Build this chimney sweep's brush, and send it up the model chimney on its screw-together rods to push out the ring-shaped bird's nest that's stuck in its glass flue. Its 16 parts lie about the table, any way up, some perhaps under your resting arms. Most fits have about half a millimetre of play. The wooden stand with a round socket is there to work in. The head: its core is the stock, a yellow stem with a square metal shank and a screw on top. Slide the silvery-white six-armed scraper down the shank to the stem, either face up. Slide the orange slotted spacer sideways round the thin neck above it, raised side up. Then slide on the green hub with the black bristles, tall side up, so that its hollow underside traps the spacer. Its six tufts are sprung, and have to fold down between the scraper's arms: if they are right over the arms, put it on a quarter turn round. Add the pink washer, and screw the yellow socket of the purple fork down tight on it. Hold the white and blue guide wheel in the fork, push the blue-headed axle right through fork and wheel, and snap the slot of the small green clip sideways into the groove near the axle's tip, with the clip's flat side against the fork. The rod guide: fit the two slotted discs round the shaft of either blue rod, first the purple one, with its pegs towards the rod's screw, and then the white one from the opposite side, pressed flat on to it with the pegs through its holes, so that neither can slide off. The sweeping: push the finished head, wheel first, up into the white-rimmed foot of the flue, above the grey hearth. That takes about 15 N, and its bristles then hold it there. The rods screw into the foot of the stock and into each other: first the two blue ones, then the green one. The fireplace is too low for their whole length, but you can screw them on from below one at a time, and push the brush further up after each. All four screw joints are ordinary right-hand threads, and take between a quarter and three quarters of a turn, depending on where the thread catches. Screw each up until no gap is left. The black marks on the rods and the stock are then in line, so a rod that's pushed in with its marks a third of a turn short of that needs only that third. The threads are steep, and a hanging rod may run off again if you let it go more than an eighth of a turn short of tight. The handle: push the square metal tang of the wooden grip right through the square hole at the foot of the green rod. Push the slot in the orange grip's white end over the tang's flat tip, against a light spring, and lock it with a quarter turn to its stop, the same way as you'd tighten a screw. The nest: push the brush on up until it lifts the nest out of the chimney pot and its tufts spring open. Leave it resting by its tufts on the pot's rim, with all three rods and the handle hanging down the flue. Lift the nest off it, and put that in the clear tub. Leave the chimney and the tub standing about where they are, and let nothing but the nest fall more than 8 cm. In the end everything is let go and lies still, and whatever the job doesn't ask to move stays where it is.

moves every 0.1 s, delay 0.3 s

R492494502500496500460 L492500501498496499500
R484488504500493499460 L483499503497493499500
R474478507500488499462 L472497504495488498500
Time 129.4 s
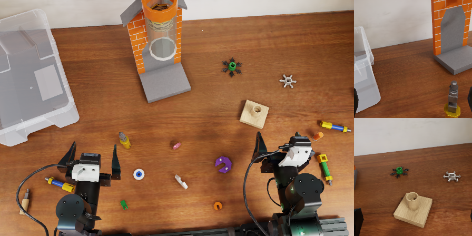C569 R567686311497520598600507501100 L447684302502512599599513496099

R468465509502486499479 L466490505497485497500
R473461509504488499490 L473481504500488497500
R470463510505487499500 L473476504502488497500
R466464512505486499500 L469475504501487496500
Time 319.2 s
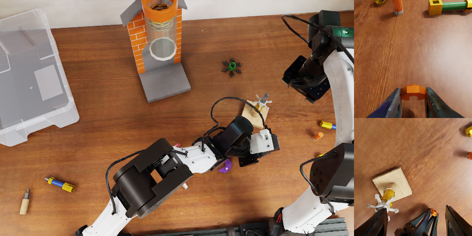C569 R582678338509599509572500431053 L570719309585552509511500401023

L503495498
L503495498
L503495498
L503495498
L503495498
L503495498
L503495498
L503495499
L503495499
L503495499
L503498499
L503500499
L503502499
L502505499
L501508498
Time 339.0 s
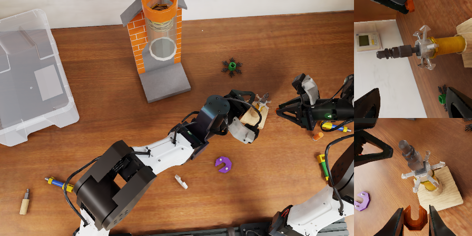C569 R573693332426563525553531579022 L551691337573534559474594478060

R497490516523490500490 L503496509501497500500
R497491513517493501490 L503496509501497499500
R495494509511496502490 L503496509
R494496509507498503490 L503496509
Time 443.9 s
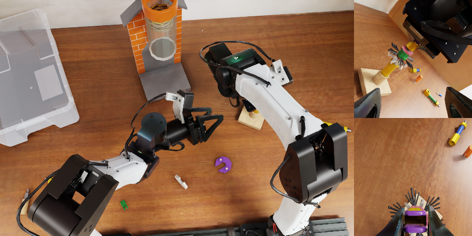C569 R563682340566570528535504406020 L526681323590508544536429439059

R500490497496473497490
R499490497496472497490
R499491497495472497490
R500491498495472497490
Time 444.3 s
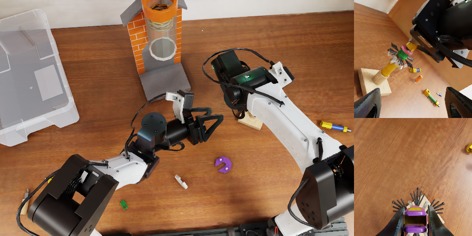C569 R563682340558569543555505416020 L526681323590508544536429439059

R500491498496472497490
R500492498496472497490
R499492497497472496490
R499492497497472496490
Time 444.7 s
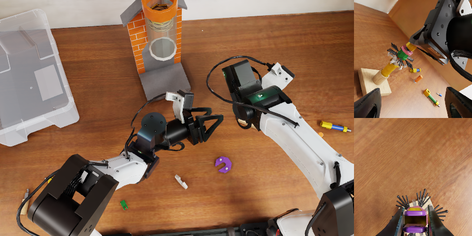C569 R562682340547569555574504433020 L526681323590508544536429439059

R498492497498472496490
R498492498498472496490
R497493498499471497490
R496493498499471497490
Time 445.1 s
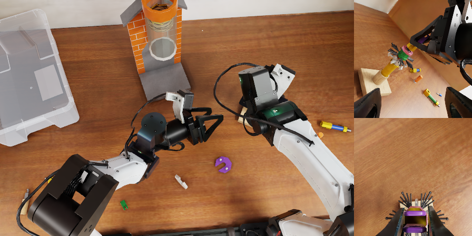C569 R563682340533569564588503452020 L526681323590508544536429439059

R495493498499471497490
R494493498500471497490
R494494499500471497490
R494495499500471497490
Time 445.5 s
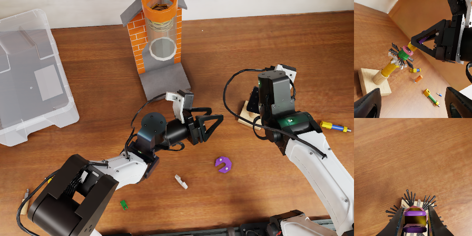C569 R563682340517570570597501474020 L526681323590508544536429439059

R494495499500470497490
R494495498501470497490
R494495498502470497490
R494495497502471497490
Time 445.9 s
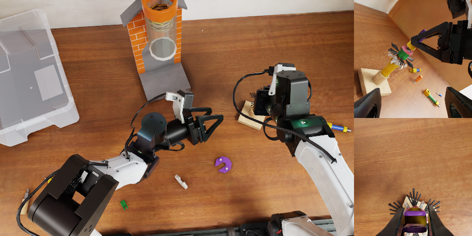C569 R562682341500571571600501499020 L526681323590508544536429439059

R494495497502471497490
R495495498502471497490
R495495498502471497490
R496495498502472497490
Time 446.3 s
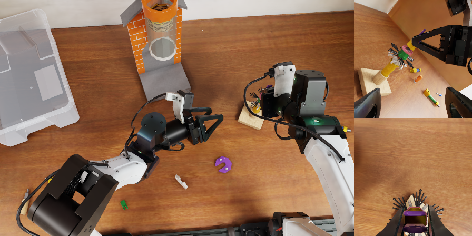C569 R562682341483570569597501524020 L526681323590508544536429439059

R496495498503472497490
R496495498503472497490
R496495498503472498490
R497495498504472498490
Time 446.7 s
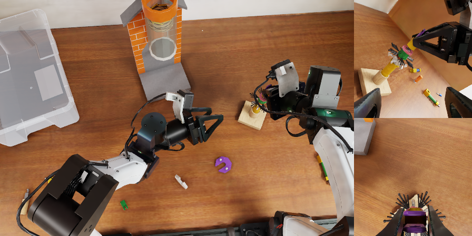C569 R562682341466571562588501547020 L526681323590508544536429439059

R498495499505472498490
R498495499505473497490
R499495499506473497490
R500496500507473497490
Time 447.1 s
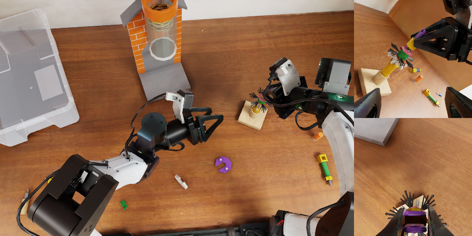C569 R561682341451571551574502567020 L526681323590508544536429439059

R501496500507475497490
R501496500507476497490
R501496501507480497490
R501496501507483498490
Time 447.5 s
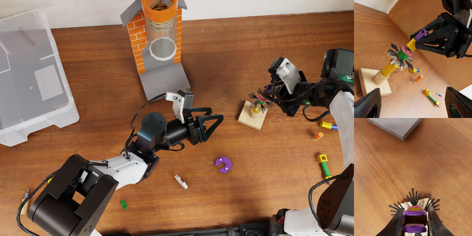C569 R560682340440571537555504583020 L526681323590508544536429439059

R501496501506489498490
R502495502506493498490
R502496501504496498490
R502497500502498499490
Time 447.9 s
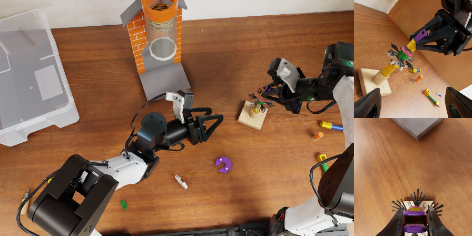C569 R560682340434570526539502592020 L526681323590508544536429439059

R502497500
R502497500
R502497500
R502497500
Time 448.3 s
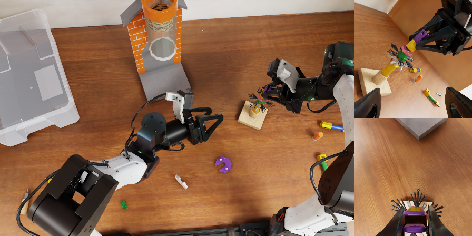C569 R560682340434570526536500593020 L526681323590508544536429439059

R502497500
R502497500
R502495501
R502495502
R501495502
R501495503
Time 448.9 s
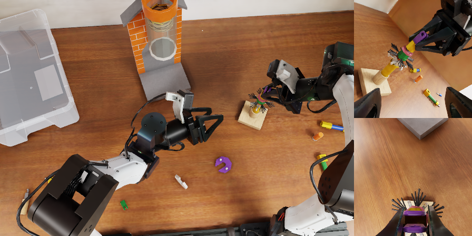C569 R560683339434570525535500594020 L526681323590508544536429439059

R501495502
R501495502
R501495503
R501495502
R501495502
R501495502
R501495502
R501495502
R501495502
R501495502
R501496502
R500497501
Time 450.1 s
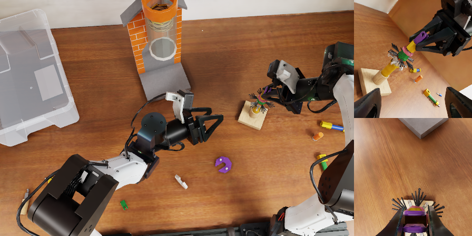C569 R560683339434571525535500594020 L526681323590508544536429439059

R500497501
R500497501
R500497501
R500497501
R500498500
R500498500
hold
R499498500
hold
R499498500
R499501500
R499503500
R498506499
R498508499
R498508498
R498508497
R498508497
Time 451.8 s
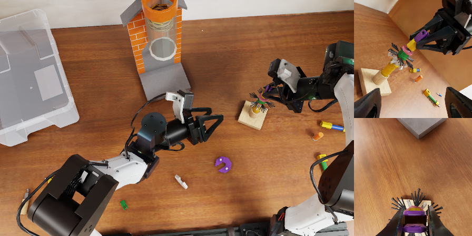C569 R560682340434571526535499594020 L526681323590508544536429439059

R498508497
R498508497
R498508497
R498506497
R498505497
R499505497
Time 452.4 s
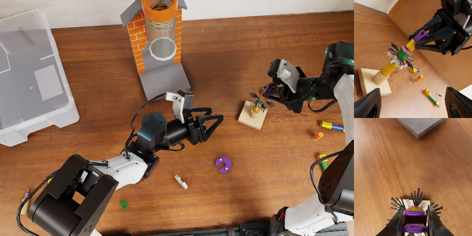C569 R560683340434571526535498594020 L526681323590508544536429439059

R500505498
R500505498
R500505498
R500505498
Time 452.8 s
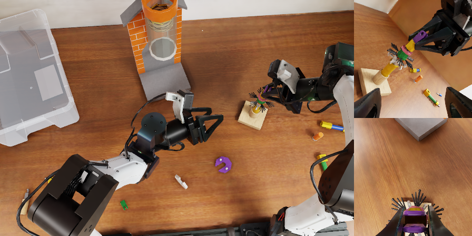C569 R560683340433569526535499594020 L526681323590508544536429439059

R500505498
R500505498
R500505498
R501505498
R501505498
R500501497499502498490
R500498496500504497490
R500498497499507498490
R501498498498510498490
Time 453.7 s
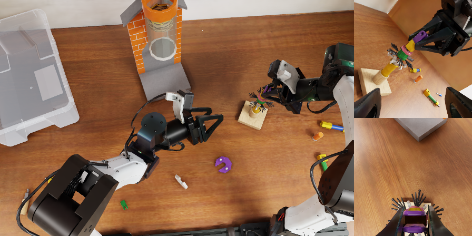C569 R560683340433569527535498594020 L526681323590508544536429439059

R502498498498513499490
R501499498497515499490
R500499498496516500490
R500499498495516500490
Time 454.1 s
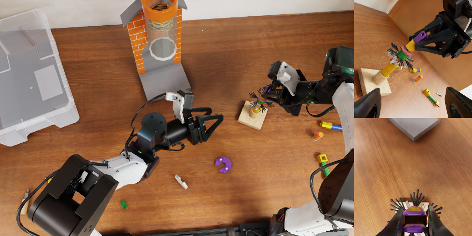C569 R560683340435569533541495591020 L526681323590508544536429439059

R500500498495516501490
R500500498495517501490
R500500498495517502490
R500500498495517502490
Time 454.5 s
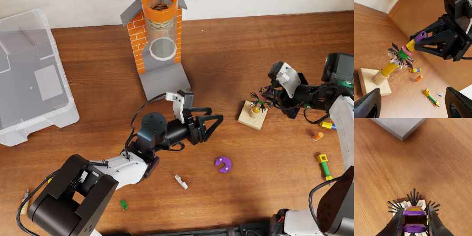C569 R561683340441569542553494584020 L526681323590508544536429439059

R500501498495517502490
R500501498496517501490
R501501498496518501490
R501501499496518502490
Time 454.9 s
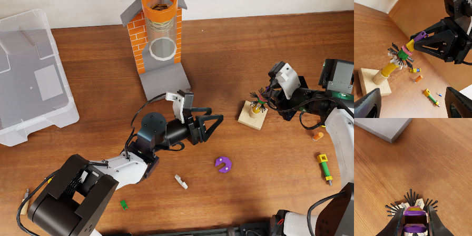C569 R561683340447568551565495575020 L526681323590508544536429439059

R502501499495518502490
R502501499496518502490
R502501499496518502490
R502501498497518502490
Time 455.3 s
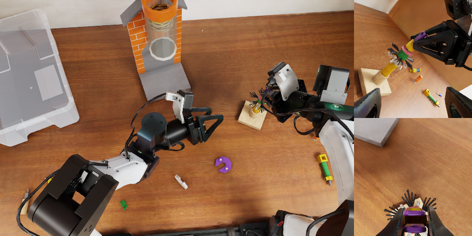C569 R561683340455568558576495565020 L526681323590508544536429439059

R503501499497518502490
R503501498497518502490
R503501499497518502490
R503501499497518502490
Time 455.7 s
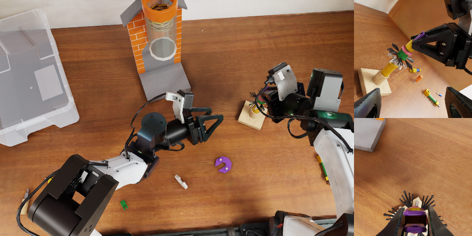C569 R561683340463568564585497552020 L526681323590508544536429439059

R503501499497517502490
R504501498498516502490
R503501498498514501490
R502501497498512501490
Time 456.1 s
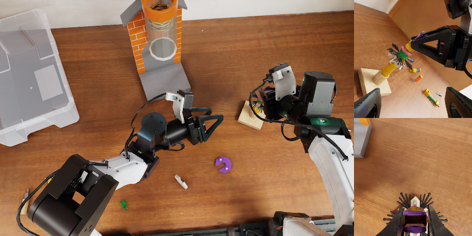C569 R561683341473568568592498539020 L526681323590508544536429439059

R502501498498508501490
R502501498498506501490
R501503499498503501490
R500505499497502501490
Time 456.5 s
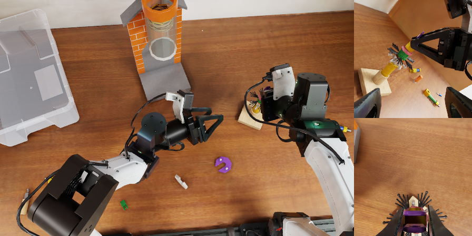C569 R561683341481569570596498528020 L526681323590508544536429439059

R500505499497502500490
R500504499497502500490
R500504499497501500490
R500504499
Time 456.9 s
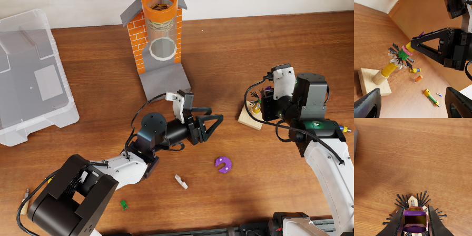C569 R562683341482569570597499526020 L526681323590508544536429439059

R500504499
R500504499
R500504499
R500504499
R500504500
R500503500
R500503500
R500503499
R500503499
R500503499
R500503499
R500503499
R500503500
R500502500
R500502499
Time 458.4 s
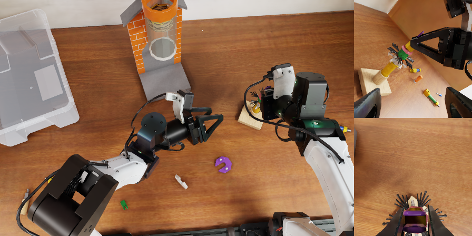C569 R562683341482569570597499525020 L526681323590508544536429439059

R500503499
R500502499
R501503499499503500490
R501504498499505500490
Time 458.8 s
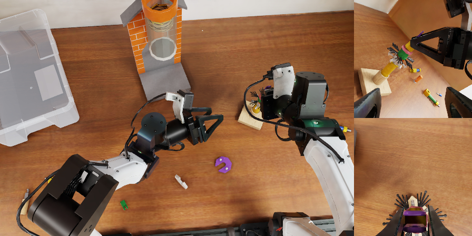C569 R562683341482569570597499525020 L526681323590508544536429439059

R502504498499508500490
R502505497499510501490
R503505497499512501490
R503505497499514501490
R503505498499515501490
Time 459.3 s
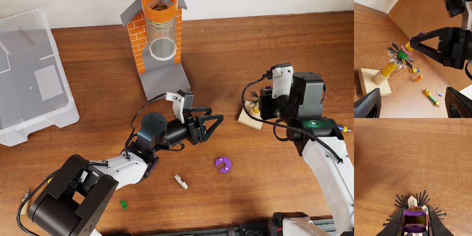C569 R561683341486570570598499521020 L526681323590508544536429439059

R503504498499516501490
R504504498500517501490
R504504499500517502490
R504504499500517502490
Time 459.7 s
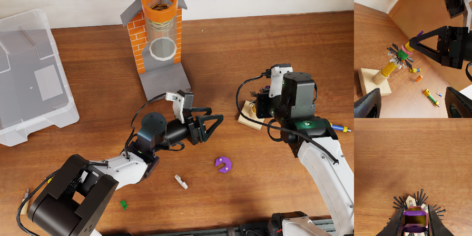C569 R561683341495570571600499508020 L526681323590508544536429439059

R504504499499516502490
R503503499499516502490
R503503499500516503490
R503503499500516503490
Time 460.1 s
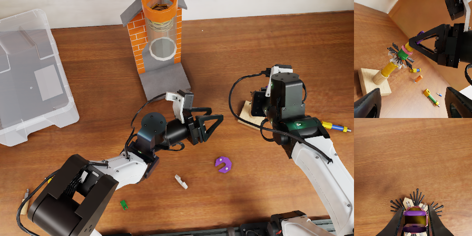C569 R562683341507569572600498492020 L526681323590508544536429439059

R503503499500516503490
R502503499500516503490
R502503499500516503490
R502503499501516503490
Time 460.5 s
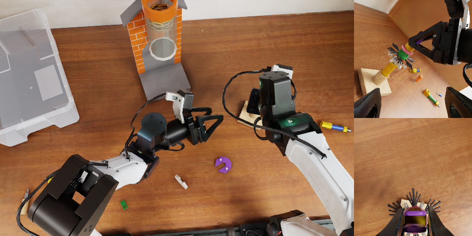C569 R562683341518570570597498477020 L526681323590508544536429439059

R501503499501515503490
R501503499501515503490
R501503499501515503490
R500503500501515504490
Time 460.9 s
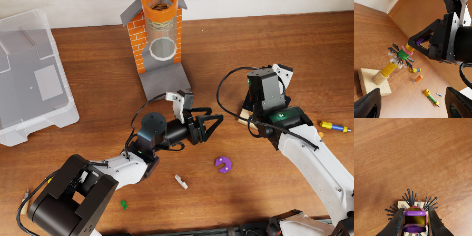C569 R563683341529569566592498462020 L526681323590508544536429439059

R500503500501516504490
R500503500502516504490
R500504500502516504490
R501504501502516504490
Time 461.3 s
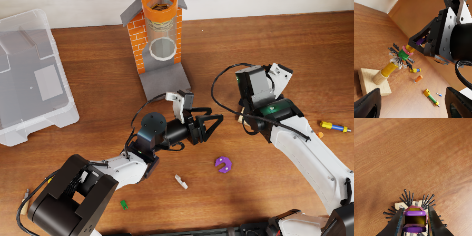C569 R563683340539569560586497448020 L526681323590508544536429439059

R501504501502516504490
R500504501503516505490
R500504501503516505490
R500504501503516505490
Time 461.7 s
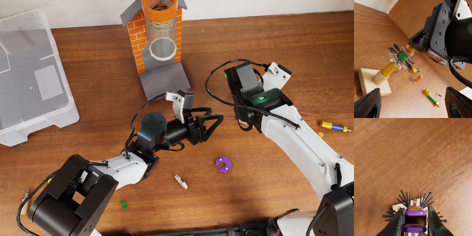C569 R563683340549569553577496436020 L526681323590508544536429439059

R499504501503515505490
R499505501503516505490
R499505501503516505490
R499505502503516505490
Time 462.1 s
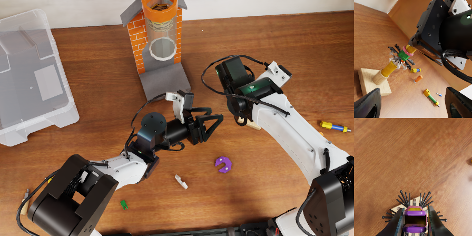C569 R563683339556569546566496425020 L526681323590508544536429439059

R499505501503516505490
R500506501503516505490
R500507501503517506490
R501507501503517506490
